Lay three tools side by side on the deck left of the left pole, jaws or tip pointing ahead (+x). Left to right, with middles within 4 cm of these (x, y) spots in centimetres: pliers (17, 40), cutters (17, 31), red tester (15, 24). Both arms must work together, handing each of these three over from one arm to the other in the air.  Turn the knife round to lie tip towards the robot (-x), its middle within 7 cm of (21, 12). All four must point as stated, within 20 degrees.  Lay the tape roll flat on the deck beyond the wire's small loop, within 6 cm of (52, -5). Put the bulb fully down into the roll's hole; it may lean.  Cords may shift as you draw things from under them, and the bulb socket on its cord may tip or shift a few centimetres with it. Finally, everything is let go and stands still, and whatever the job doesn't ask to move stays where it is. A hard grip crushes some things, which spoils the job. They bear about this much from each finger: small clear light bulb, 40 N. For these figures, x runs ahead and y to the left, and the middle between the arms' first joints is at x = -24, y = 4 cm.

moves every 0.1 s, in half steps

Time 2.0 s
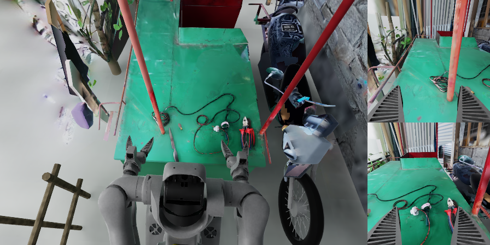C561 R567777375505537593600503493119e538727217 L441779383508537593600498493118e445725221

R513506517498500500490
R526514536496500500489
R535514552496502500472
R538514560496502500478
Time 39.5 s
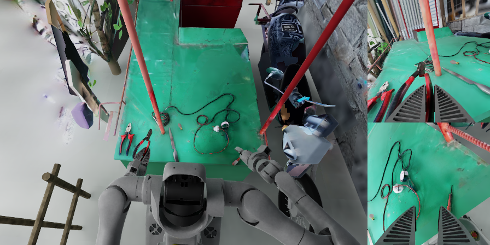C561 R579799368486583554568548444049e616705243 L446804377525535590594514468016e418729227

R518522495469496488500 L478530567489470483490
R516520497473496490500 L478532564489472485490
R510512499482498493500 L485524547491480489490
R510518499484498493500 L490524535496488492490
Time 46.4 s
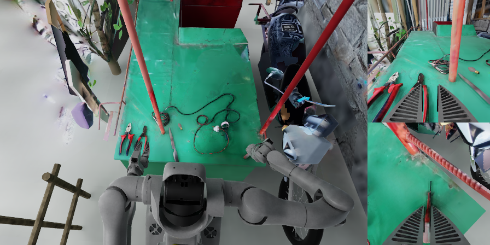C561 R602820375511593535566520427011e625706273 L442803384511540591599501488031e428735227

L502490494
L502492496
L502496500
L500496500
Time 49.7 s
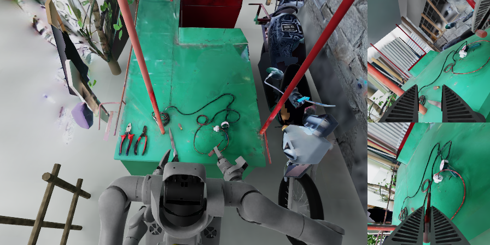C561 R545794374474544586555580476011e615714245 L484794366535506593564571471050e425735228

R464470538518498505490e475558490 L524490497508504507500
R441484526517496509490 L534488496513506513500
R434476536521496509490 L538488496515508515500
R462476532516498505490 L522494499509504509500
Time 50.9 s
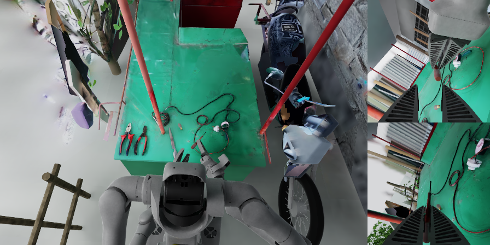C561 R520790382466520592545589497011e596741240 L502791366542498591549584479050e430741231

R484496507 L512502505
R489494509 L512502503
R490494507504500502490 L512504503502500502500
R488496505 L512504503
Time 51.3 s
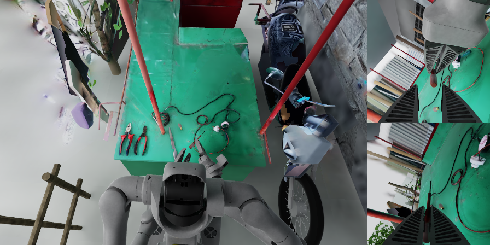C561 R518790382466518592544590499011e593743239 L504791367542498591549585479050e431742231

R488496505504498502490 L510502503
R490496505 L508502501
R494498502 L504502502
R496496502
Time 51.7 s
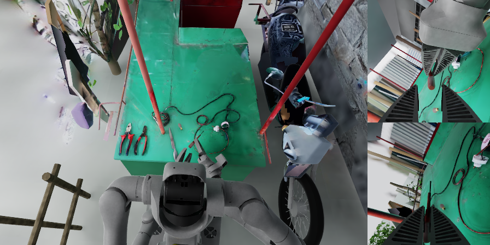C561 R517789383465517592544590500011e593744240 L505792367542498591549585480050e432743232

R496498500
R496498500
R496498500
R496498500
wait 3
L509502513500498500491
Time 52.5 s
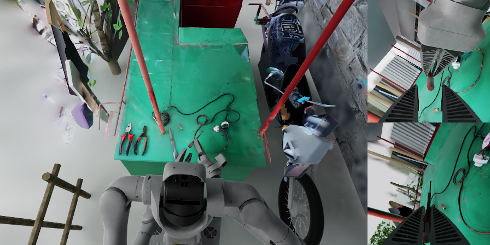C561 R516789383465516592543590500011e593745240 L505792368542497591549585480048e432743232

L516504525500496500491
L514504525500496498495
L509504521
L509504519500498500500
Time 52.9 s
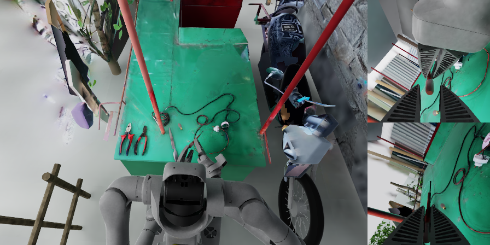C561 R516789383465516592543590500011e593745240 L508792372540497592550585481041e436746234

L507504518
L505504512
L505504510
L505504510e491512511
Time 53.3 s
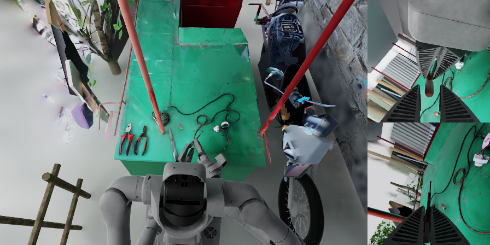C561 R516789383465516592543590500011e593745240 L509792375539497592550585482041e437748236

L505502512e489512513
L503504512
L501502510
L500502504498498498460
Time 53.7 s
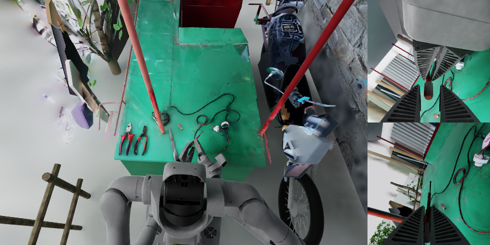C561 R516789383465517592543590500011e593745240 L510792377539497592549585482031e436750237

L498502502498498498460
L500504500498500498480
L500504498498500498482
L500504498498500498482
L500504498498500500482
L500504498
L500504500
L500506500
L500504498
L500504498
L500506500
L500506500
L500504500
R500500500500500500518 L500504498
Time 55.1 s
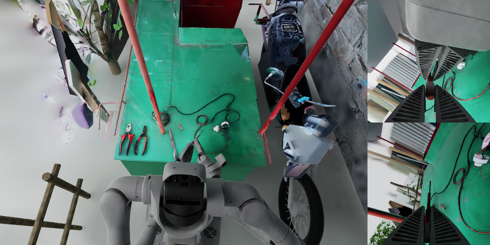C561 R516789383465516592543590500012e593745240 L509792377538497592550585482019e437750237

R500500500500500500518 L500504500
R500500500500500500514 L500504500
R502504500
R502504500
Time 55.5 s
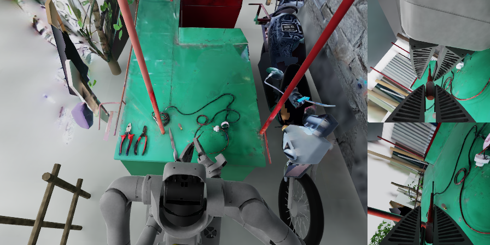C561 R516789383465516592543590501027e593744240 L510793377539497592550585482019e437749237

R502504500
hold
R515492485
R528480470498500498500
R545480485495498482510 L488502499496498494490
R554488505490494469510 L474504496491496489490
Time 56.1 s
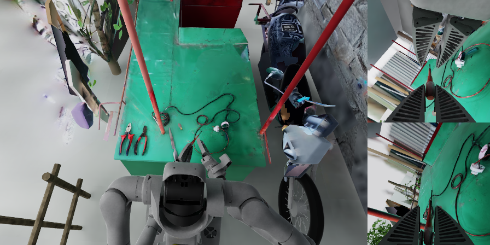C561 R524785381466521592551586499034e601737241 L507794377537499593552583480019e436748236

R544494525490490465512 L459502493485494483490
R526508532488488465508 L447502489479492477490
R523510541488490465511e544486561 L443502488479490477490e484464473
R523506547490490465508e532496560 L443504488479490477490e480464475
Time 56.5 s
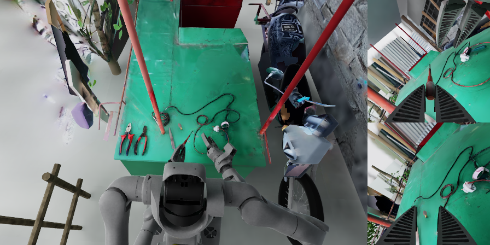C561 R531787389469538587572570496048e613731253 L496795376531507595567570473019e435742231

R525504547490488465511 L441508488477492477490
R527504546490488465508 L439508488479492477490
R527506544492486464511e516508557 L441506488479490479490
R529502546494486464508e505518552 L443504488477490479490
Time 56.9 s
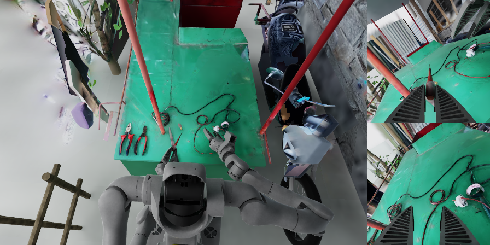C561 R538789398473552581587549498061e618730267 L483796374526518595579552468019e432735227

R537506544492488464506 L437506490477490477490
R539500548494486464500 L437506490479490477490
R539502548494484464500e513498575 L441508492479490479490
R541502546494484464500e504508570 L443512494479488479490
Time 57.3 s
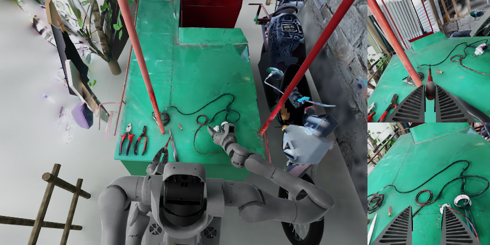C561 R545793405480564574597525504065e621729281 L470798372523529593589532468019e432728223

R541496548494484466500 L446516501479484479490
R545494547496484464500 L450520507481482479490e502496498
R549490551498482464500e488530565 L453526515483478479490e502510504
R545486553498482466500e478548562 L459530519485478481490
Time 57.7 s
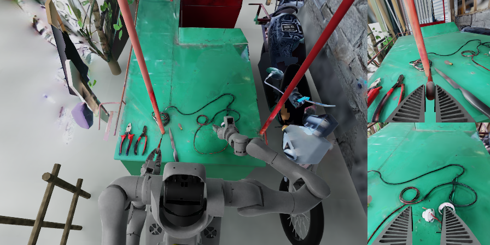C561 R554796411489573567599501516065e621731294 L460804373515540591597514478019e433728222

R539500542494484468500 L461538524487476483490
R539492544496484470500 L466544528487476483490
R522486535499490482500 L479528519491486489490e491530517
R522496529499490484500 L489526515498492494490e471528518
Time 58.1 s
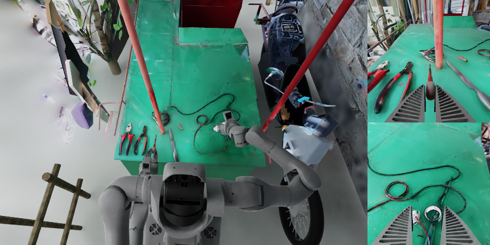C561 R561798416496577563595484526065e617737305 L454812377507546589600502491019e437733225

R523514523495488482500 L495532514498496498490
R523512523495490482500e482514537 L495532514498496496490
R513502519499494488500 L495520510
R505506514 L496512506e481512509
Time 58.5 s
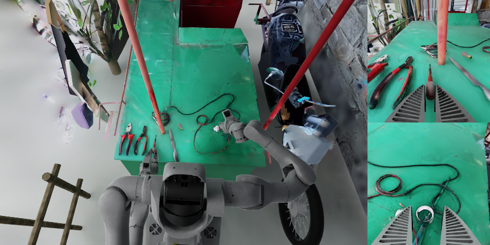C561 R565801420501579561591474532065e615739310 L453817379506547588600500493019e435737228

R502516506500498498500 L498508504e477510509
R500518500e502494502 L502508504
R502516498e504492504 L500504506
R504506508500500498500 L500500506
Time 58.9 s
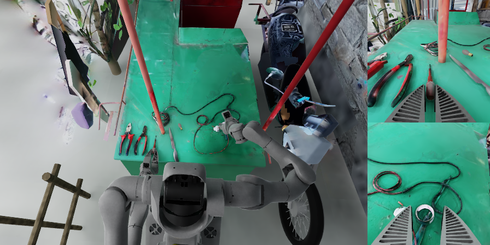C561 R565804420501580560591474533065e615739310 L453819379507547588600500493019e432739229

R502508504 L500502506
R500506504 L498504504
R500510502 L498506502
R500510500 L498506500e486504505
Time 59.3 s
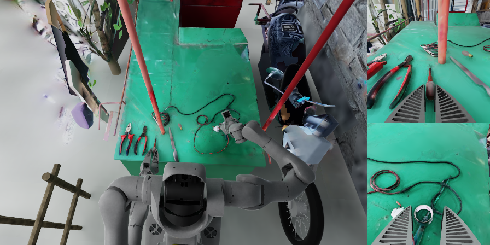C561 R566805421502580561590473534065e614739311 L453819380507546588600500493019e432739229

R498506498 L498506500e486502505
R498504498 L498506498
L498506498
L498506498
L498506498
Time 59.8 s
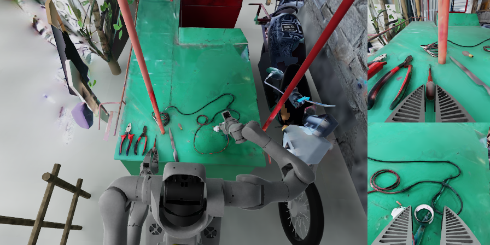C561 R566806421502580560590473534065e614739311 L453819380507546589600500492019e431740230

L498506498
L498506498
L498506498
R510510505496500500476 L498506498498500500518
R521518509492502500476 L498506498498500500518
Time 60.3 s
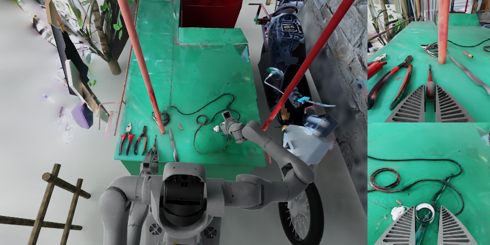C561 R567808421501581558591474534044e614740311 L454819380507546589600500492025e431740230

R525516512492502499473 L498506498498500502516
R521516511494502498484 L496506496498498502506
R515514509498500500494e504490508 L496494494
R508514505e508488501 L493482490
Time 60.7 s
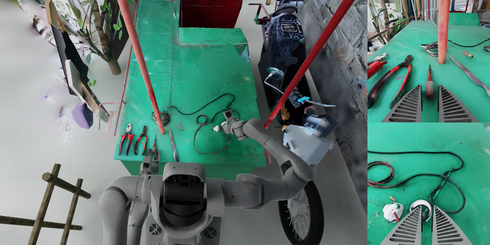C561 R570812421501584555591476534021e614739313 L454818379506547588600499493034e431738229

R513508509 L485458485502500502500
R508512507 L475440480
R504508504 L483458487
R502504500498500500478 L475466486504500500500
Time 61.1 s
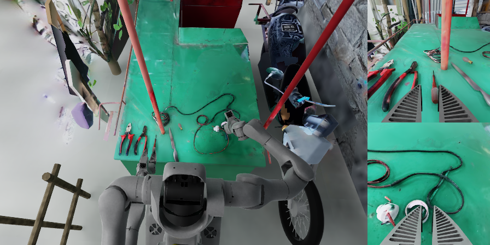C561 R571814423502583556591476534013e614739312 L449810376506546589600500493035e429731225

R500500500500500500478 L459460479506500500500
L459454479508500500500
L459454479508500500500
L455450479508500501500
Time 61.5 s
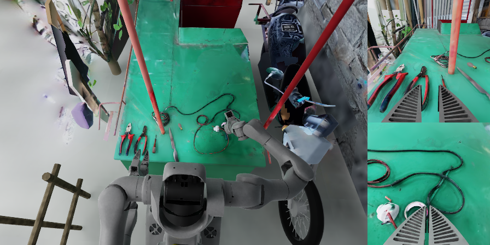C561 R571814423502583555591476534004e614739312 L440802372505542591600500494035e427722221

L459452481508500501500
L463456482506500500500
L465460484506500500500
L471466486
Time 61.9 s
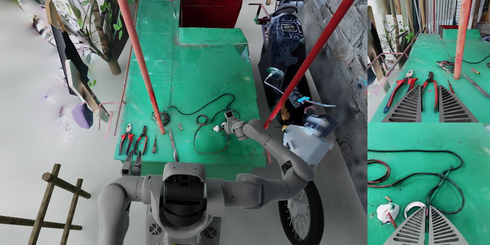C561 R571814423502583555591476534004e614739312 L432794368505538592600500494035e426713218

L475472490504500500500
Re504492506 L482476493506500500500
Re504492506 L486478495
L486484493
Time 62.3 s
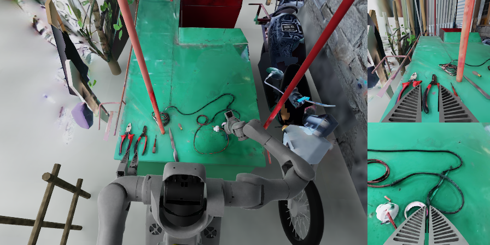C561 R572814423502583556591475534004e615738312 L428791366505537593600500495035e425709218

L490486495
L492486499
L494486500
L494484498504502500500
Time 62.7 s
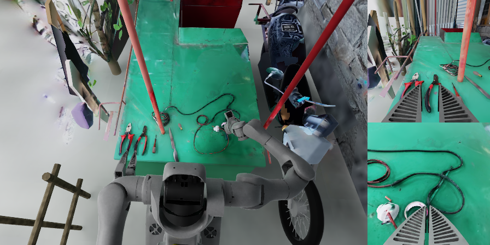C561 R571814423502583556591475534004e615738312 L426789366505536593600500494035e425707217

L494484498
L494490498
L496494500
L500494502
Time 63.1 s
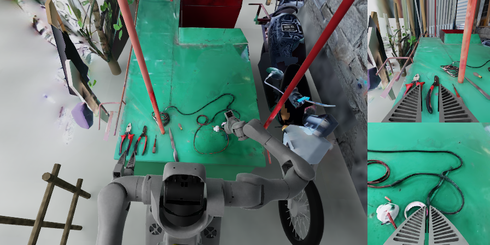C561 R571814423502583556591475534004e615738312 L425788365506536593600500494035e425706217

L502494502
L502494502
L500494502
hold
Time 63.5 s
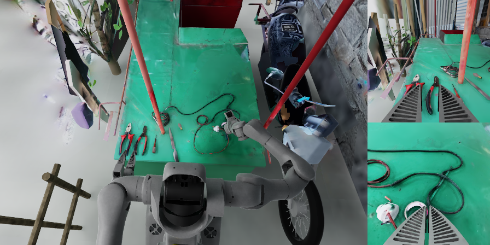C561 R571814423502583556591475534004e615738313 L425787365506535593600500494035e425706217

hold
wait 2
R500492508
R503484516
R502460534
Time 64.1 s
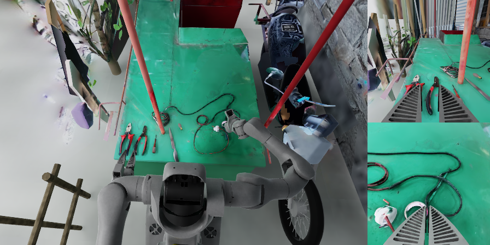C561 R572812425502583555591476534004e614738315 L425787365506535593600500494035e425706217

R497438546
R486438561504500502497
R472450566506500506497
R468464558504500508497e487488545
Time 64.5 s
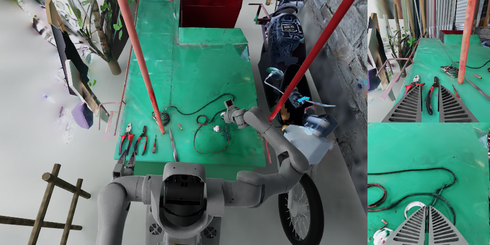C561 R568803435500583556592478533004e610738324 L425787365506535593600500494035e425706217

R461482555507498510497e488490533
R458480569513500511497
R452496561509500511497
R447504557509500513497
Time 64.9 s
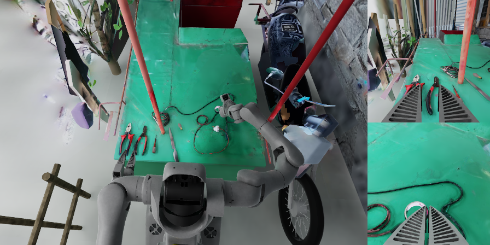C561 R560801447493579561593483532004e606738330 L425787365506535593600500494035e425706217

R450504559509500513497
R449506557509500513497
R450506559509500513497
R449510557509498513497
